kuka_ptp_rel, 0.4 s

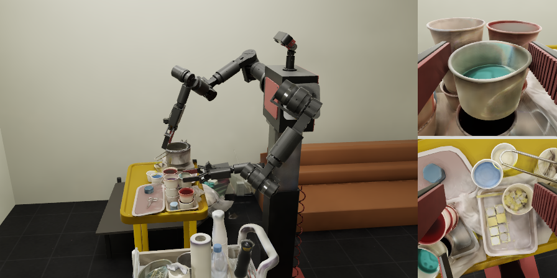R joints -20 96 72 -64 12 109 63, 540 1 208, 34 -6 -94, -26 -97 -3, 80. L joints 53 85 5 -86 44 107 -119, 459 152 105, 99 -3 -12, -4 -100 0, 71. Camera 514 1774 883, -10 -93 -34, -99 11 0

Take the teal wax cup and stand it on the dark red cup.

R: PTP_REL {A1 4.76, A2 5.84, A3 4.08, A4 16.64, A5 -9.53, A6 -6.44, A7 17.32}
R: GRIP(79.4)
L: PTP_REL {A1 0.16, A2 0.18, A3 0.06, A4 1.17, A5 -0.01, A6 -0.43, A7 -0.97}
L: GRIP(70.1)
